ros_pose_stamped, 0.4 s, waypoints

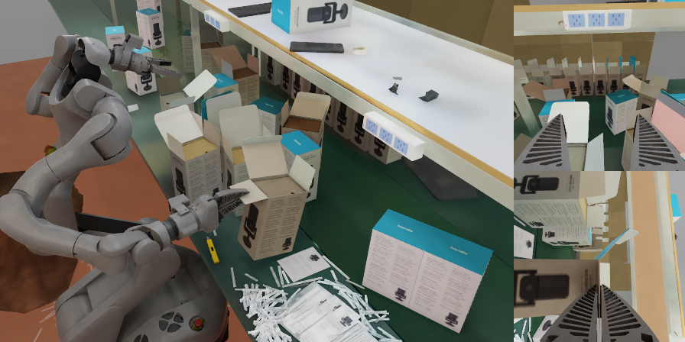R 290 -377 286, 98 22 -2, 2 0 100, 3. L 334 320 408, 93 -1 -37, -2 -100 -3, 119. Base. Camera -162 -1315 1078, 38 73 -56, 89 -47 0
right_pose: {position: {x: 0.2898, y: -0.3773, z: 0.2864}, orientation: {x: 0.447, y: 0.557, z: 0.547, w: 0.438}}
right_gripper: {position: 0.0025}
left_pose: {position: {x: 0.3336, y: 0.3200, z: 0.4081}, orientation: {x: -0.826, y: 0.019, z: -0.563, w: 0.006}}
left_gripper: {position: 0.1190}
base: {forward: 0.0000, left: 0.0000, turn_left: 0.000}

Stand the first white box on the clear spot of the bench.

right_pose: {position: {x: 0.2690, y: -0.3767, z: 0.2627}, orientation: {x: 0.451, y: 0.560, z: 0.542, w: 0.436}}
right_gripper: {position: 0.0000}
base: {forward: -0.0001, left: 0.0000, turn_left: 0.000}
